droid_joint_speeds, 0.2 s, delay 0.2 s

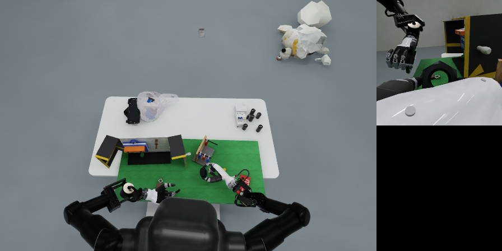R joints 48 -53 -10 103 -36 -24 21, 337 -98 175, 1 100 1, 100 0 -9, 45, tips -56 107 187, -62 174 204, -63 120 151, -83 124 141, -103 129 132. L joints -31 39 -13 -92 -49 -4 36, 254 44 173, 54 -81 25, -27 -45 -85, 49, tips 35 106 188, 38 189 198, 43 126 147, 64 131 139, 85 135 132. Camera 34 -18 1286, 47 1 -88, 4 -100 1

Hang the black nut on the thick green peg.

[-0.23, 0.42, 0.34, -0.17, -0.69, 0.12, -0.01, 1.00, 0.000, 0.000, 0.000, 0.000, 0.000, 0.000, 0.000, 0.000, 0.000, 0.000, 0.000, 0.000, 0.000, 0.000, 0.000, 0.01, -0.01, 0.00, 0.01, 0.00, 0.01, 0.01, 0.39, 0.000, 0.000, 0.000, 0.000, 0.000, 0.000, 0.000, 0.000, 0.000, 0.000, 0.000, 0.000, 0.000, 0.000, 0.000]
